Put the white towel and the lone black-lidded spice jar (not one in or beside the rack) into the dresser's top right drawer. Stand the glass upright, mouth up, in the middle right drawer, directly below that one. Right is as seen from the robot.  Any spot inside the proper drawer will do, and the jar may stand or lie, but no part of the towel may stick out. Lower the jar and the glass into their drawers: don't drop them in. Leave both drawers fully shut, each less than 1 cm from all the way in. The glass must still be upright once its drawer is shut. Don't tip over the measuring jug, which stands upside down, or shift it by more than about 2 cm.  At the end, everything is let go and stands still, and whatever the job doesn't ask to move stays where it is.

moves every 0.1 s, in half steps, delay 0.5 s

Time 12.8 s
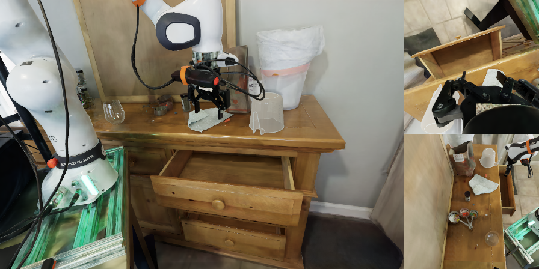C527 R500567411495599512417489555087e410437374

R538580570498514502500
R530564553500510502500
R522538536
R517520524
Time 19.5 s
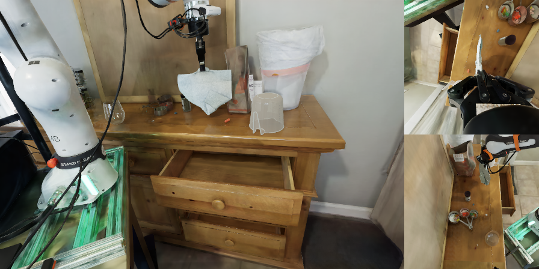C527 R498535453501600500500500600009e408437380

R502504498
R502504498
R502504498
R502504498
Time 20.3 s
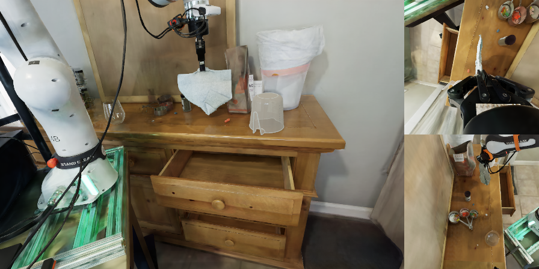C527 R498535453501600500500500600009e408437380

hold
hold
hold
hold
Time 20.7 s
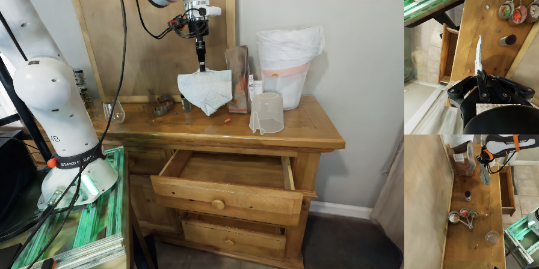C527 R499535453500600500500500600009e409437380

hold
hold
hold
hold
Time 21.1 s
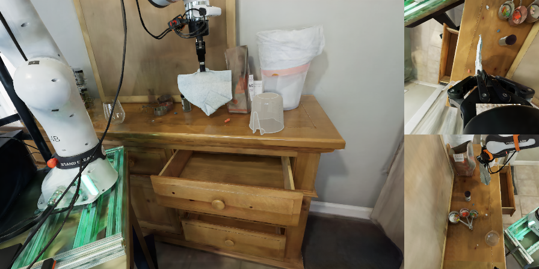C527 R499535452500600500500500600009e409437380

hold
hold
hold
hold
hold
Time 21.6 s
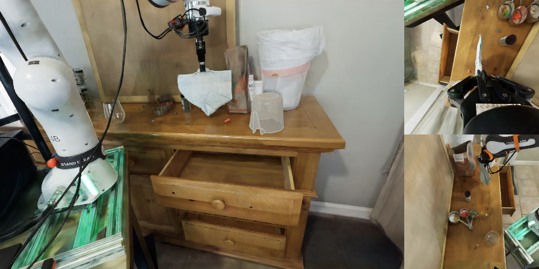C527 R499535452500600500500500600009e409437380

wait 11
R497500474500502500491
R493500450500506500491
R485500399500514500491
R478496355502520500491
R471494324502524500491
R463492309502526498491
R463498307504526498491
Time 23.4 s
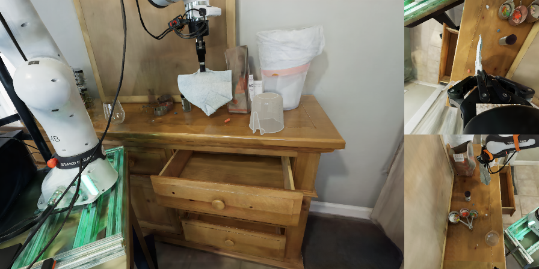C527 R499535452500600500501500600009e409437380

R463504309502526498491
R487528324502520498491
R511550344504518498491
R552586380506512497491
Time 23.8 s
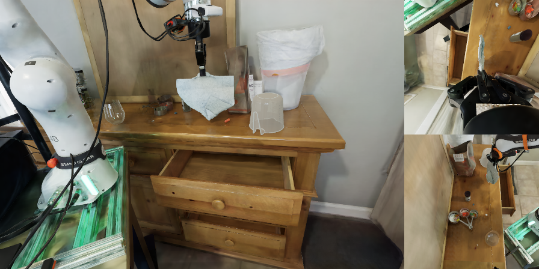C527 R498536436499600499509501600009e402436375

R583612407506506497491
R597640433506502499491
R605658449504500502491
R589678468508500503491
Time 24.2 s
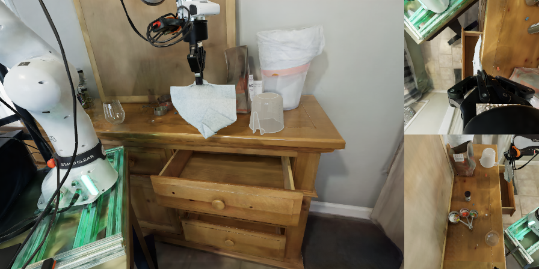C527 R496538405500600500524500597009e389438368

R573688482512500503491
R551692492514500500491
R536690498514498499491
R526682503510498499491
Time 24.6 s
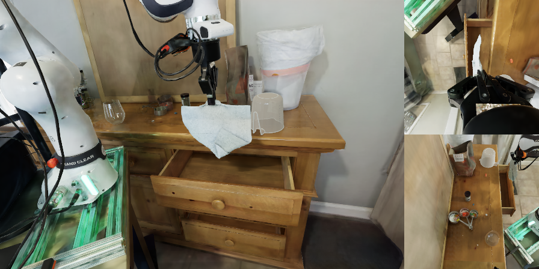C527 R504549391504600505528495596009e394437368

R521674508506498499491
R524664516
R526660517
R528646515
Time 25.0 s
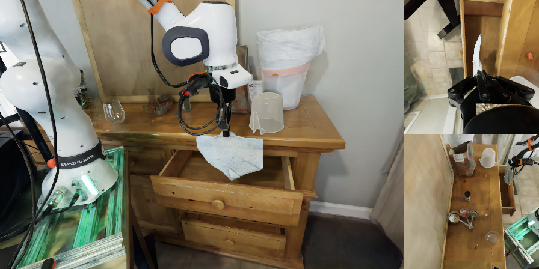C527 R514579388505599513529487595009e421439374

R528634513
R525606509
R525582509
R523552508
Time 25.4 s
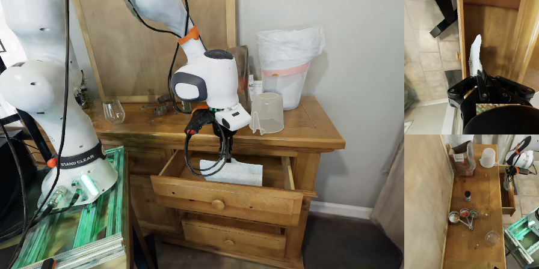C527 R513600388506599516528483594009e441446381

R521528506
R519514506
R517506504
R515504504
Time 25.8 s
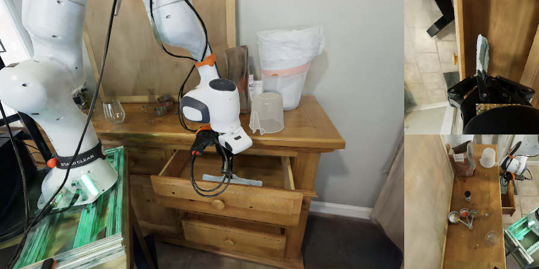C527 R514621390505599515528484595009e458459382

R510504503
R508506503
R504506502
R502506502
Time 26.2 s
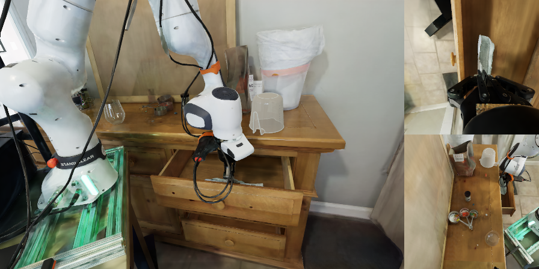C527 R516625390505599516528484595009e462463381

hold
hold
hold
hold
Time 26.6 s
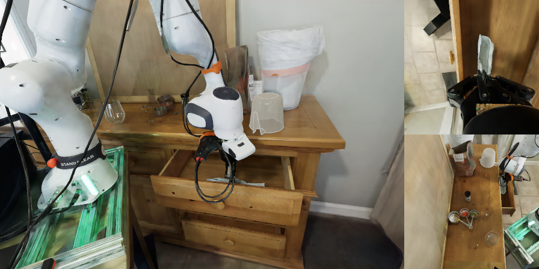C527 R517625391505599516528483595009e463463381

hold
hold
hold
hold
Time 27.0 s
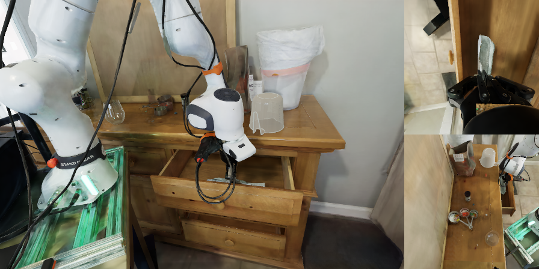C527 R517626391505599516528483595009e463464381

hold
hold
R498496500500500500522
R498496500500500500522
R498498500500500500521
R498496500500500500513
R498496500500500500505
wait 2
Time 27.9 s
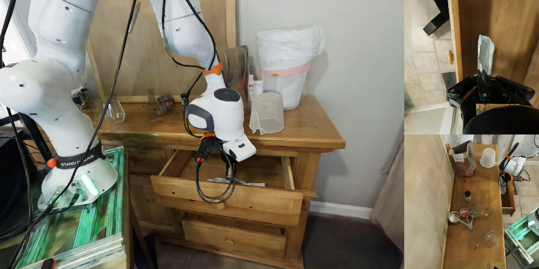C527 R517626391505599516528483595013e463464381

hold
hold
hold
hold
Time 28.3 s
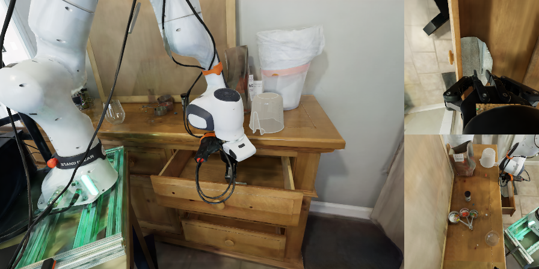C527 R517626391505599516528483595031e463464381

hold
R496476496
R495454494
R493404487
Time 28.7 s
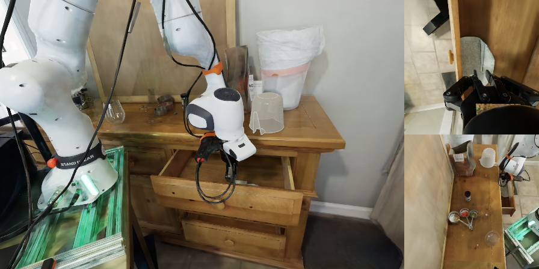C527 R517626391505599516528483595031e463464381

R488362481
R480328480
R468308481
R449302489498494504500
R435304495494488505500
R422310506488472503500
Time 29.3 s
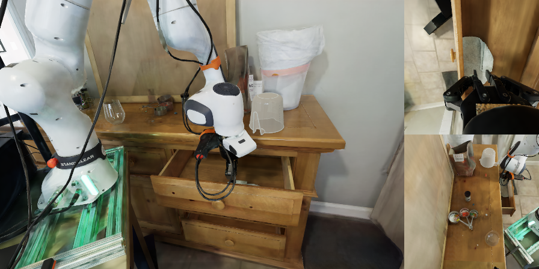C527 R518622390506598516527483595031e461461381

R413316515484462502500
R411326532480452502540
R414332545478446500540
R430356576480446498540
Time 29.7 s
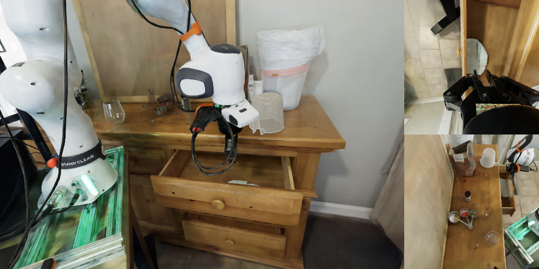C527 R517594386505599516524483596031e437445379

R446380600482448498540
R470418630486452498537
R492448648488456499529
R513470662490460501520
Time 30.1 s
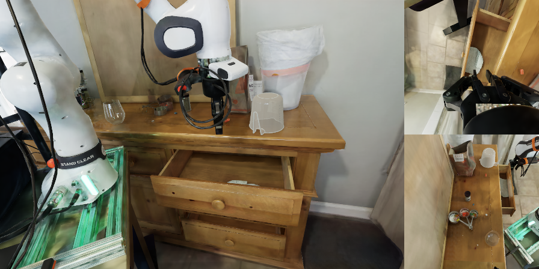C527 R507571388501599511506489599033e411437371

R524482672490464503512
R532490682492468505500
R534494689494470505500
R535498693497470506500
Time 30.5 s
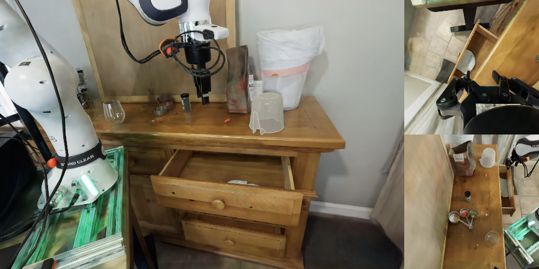C527 R496550405501600504475496597071e393437367

R531500696497470506500
R509510692498466504500
R488522690502462502500
R454542674508458499500
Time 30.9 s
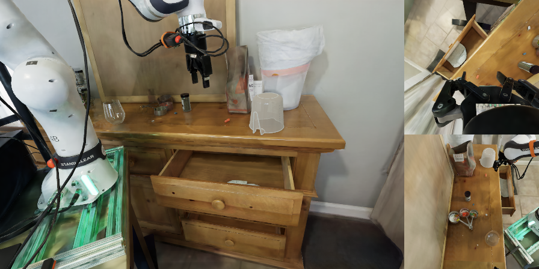C527 R496546426503600502456499590087e397437370

R431556660514456497500
R420568639513462495500
R414576620512470495500
R424576595510480497500
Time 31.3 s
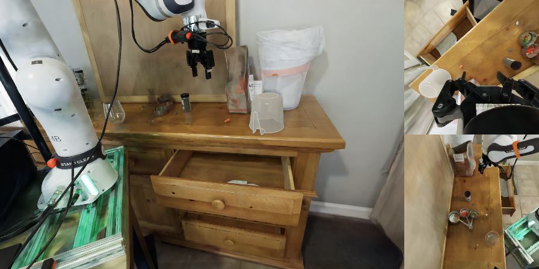C527 R496545456502600503439499579087e409437381

R436574577506488497500
R458560557
R473548545
R491532533
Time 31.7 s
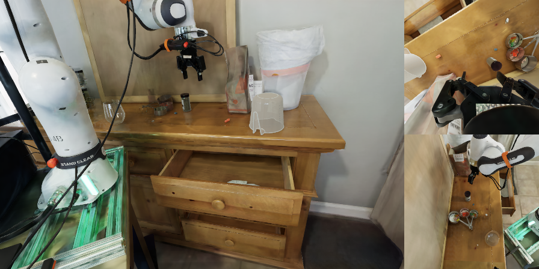C527 R484552478503600508424497565087e414438388

R501520524
R508512519
R508508517
R508508517
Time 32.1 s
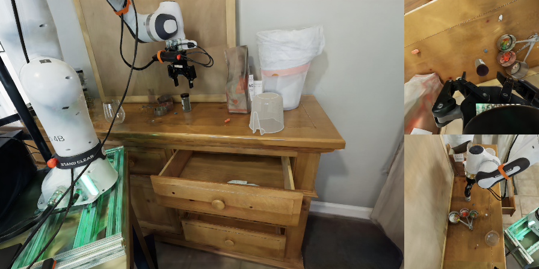C527 R473561488502599511418495558087e416440392

R508508517
R506508515
R505508513
R505504510
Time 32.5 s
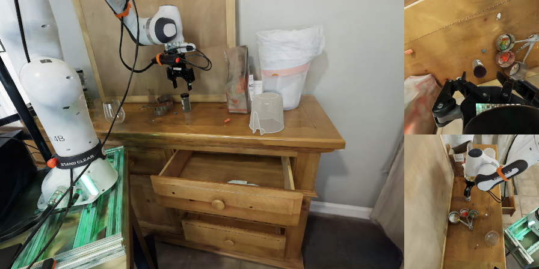C527 R472563489502599511418495558087e417440393

R507502507
R506498503
R504498500
hold
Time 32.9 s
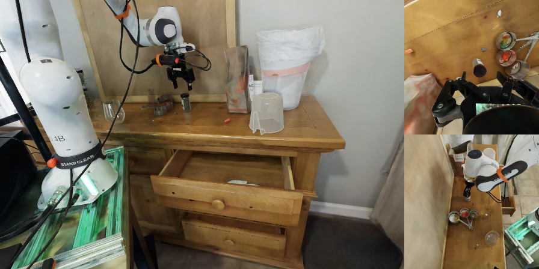C527 R472563490503599512419496558087e418440394

R498498496
R498498496
R498498496
R498498496
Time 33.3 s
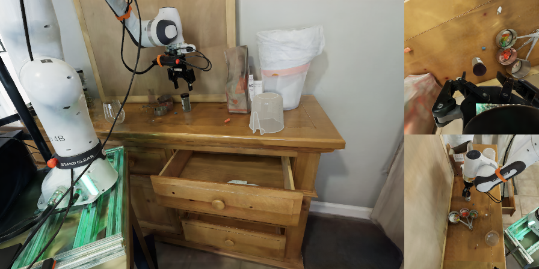C527 R473564492504599512419496559087e419441395

R500498496
R500498496
R500498496
R497516494500500500487
R497534494500500500487
R495554494500500500489
R498570498
R498568502
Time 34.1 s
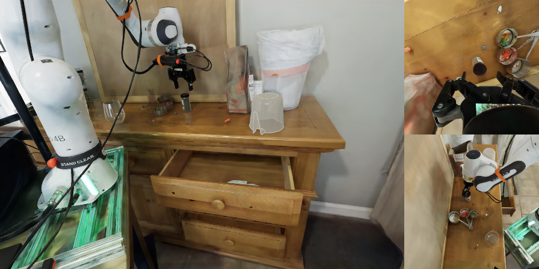C527 R473564492504599512420496559087e419441395

R500560504
R500540504502502500460
R500522504504502500460
R500510504504502500460
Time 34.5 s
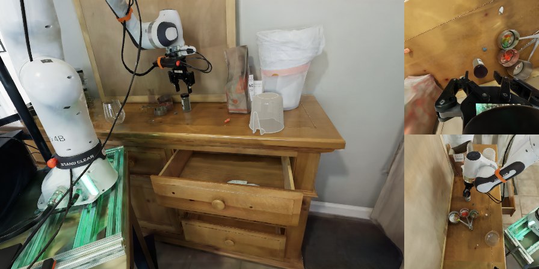C527 R473567491503599511419496559074e420441396

R500504504504502500460
R500504504504502500460
R500504504504502500460
R498504502502502500460
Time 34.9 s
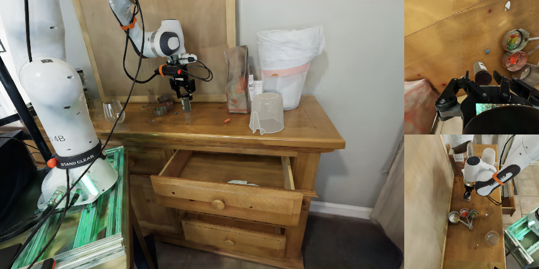C527 R472575490503599510419496559067e423443400

R498504502502502500460
R498504500500502500460
R498504500
R498504498
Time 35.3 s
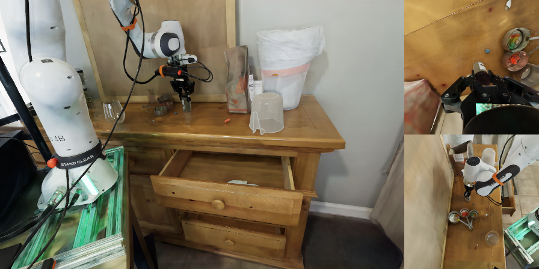C527 R473575491503599511419496559043e424444400

R498504498
R498504498
R498484498
R498466498
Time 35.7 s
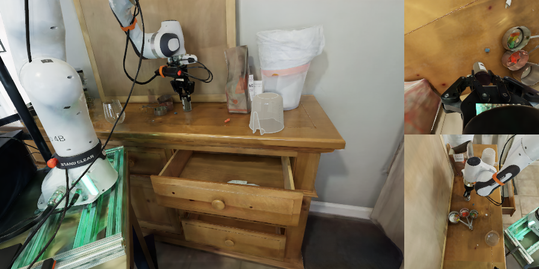C527 R473575491503599512420496559043e424443400

R502424496
R505384491
R522362476
R534354462
R545376449
R550400444500494502490
R541428451500494504490
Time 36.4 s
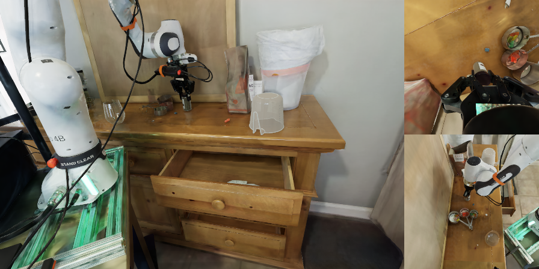C527 R473573491504599512420496560043e423443399

R530446463498494504490
R514462478498494504490
R503470490498494504490
R499472494500492504490
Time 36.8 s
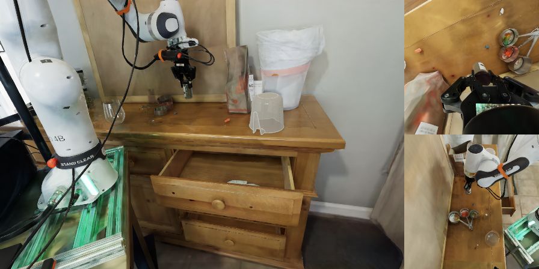C527 R478557487505599512421497561043e416439392

R500472496500492504490
R500472496500494504490
R500472496500494504490
R500474496
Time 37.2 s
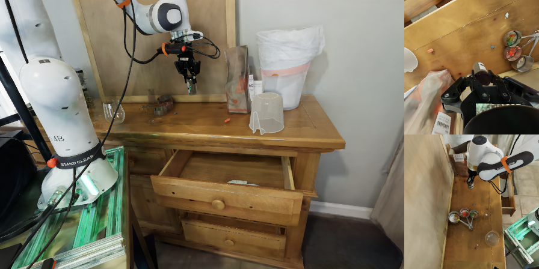C527 R483552482506599512421497562043e414438388

R500482496
R500490498
hold
R498504502
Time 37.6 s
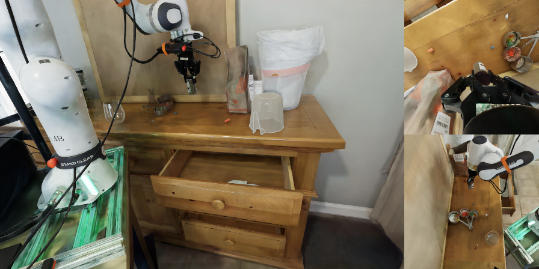C527 R483552482505599512420497560043e414438388

R498506502
R498506502
R500506502
R500506500
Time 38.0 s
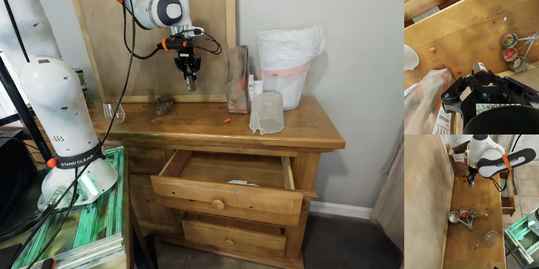C527 R483548481504599512419496559043e413438387

R502506500
R500504500
R500504502
hold
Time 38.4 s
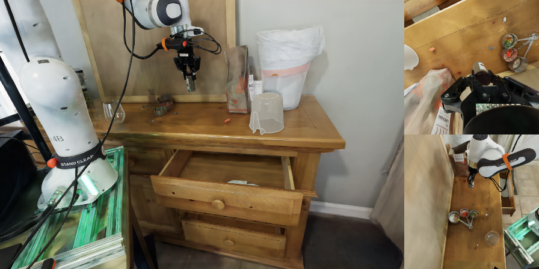C527 R483548482503599512419496559043e413438387

hold
hold
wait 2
R508498479498502500490
R513496456494502501490
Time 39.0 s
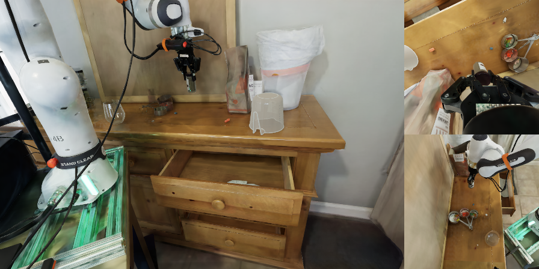C527 R483549481503599512419496559043e413438387

R522494407490500503490
R527490362484500504490
R532488326482498504490
R528486306482496502490
R523490298482496502490
R515496297484496502490
R509504298484494502490
R507510300486494500490
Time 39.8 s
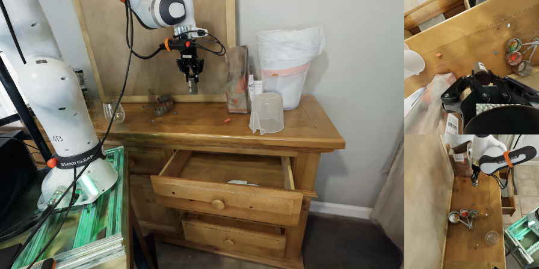C527 R487550471501600508420496560043e412438385

R501520303488494499490
R497528307488494501490
R486554329490494501490
R480576349492494499490
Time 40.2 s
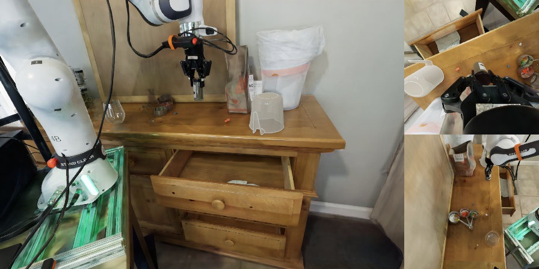C527 R492550444498600500421498561043e406437377

R468612393496494496490
R460640426496494496490
R450660463498494496490
R446672488500494498490
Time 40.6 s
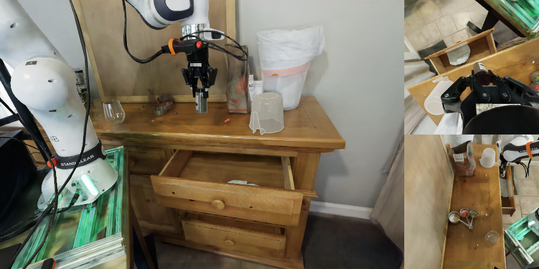C527 R494553416496600494421501561043e401436372

R448678502
R450680507
R459678512504498498490
R465674516510500497490
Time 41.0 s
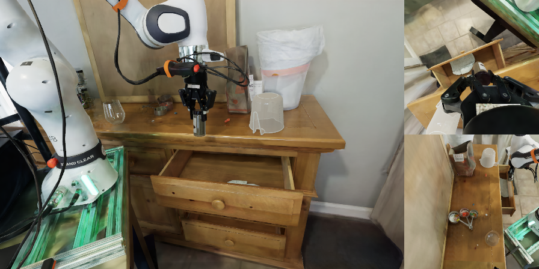C527 R490569400496600492421502561043e402437371

R478666518517500494490
R488660515523500493490
R497642512525500493490
R503630514523500493490
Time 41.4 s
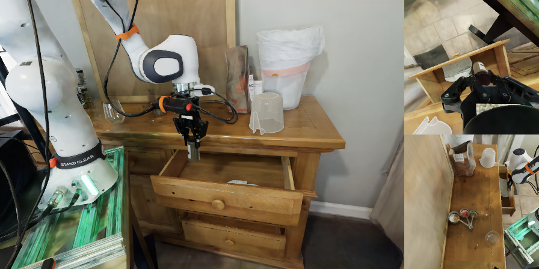C527 R482593400497600492420502559043e419439378

R509604511518500496490
R509582507514498497490
R509562505508496497490
R507548505506496497490
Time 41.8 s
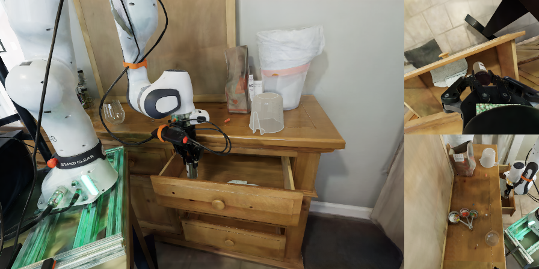C527 R478616403501600502420500559043e444449387

R504536504504496498490
R504528502
R502518502
R502510500
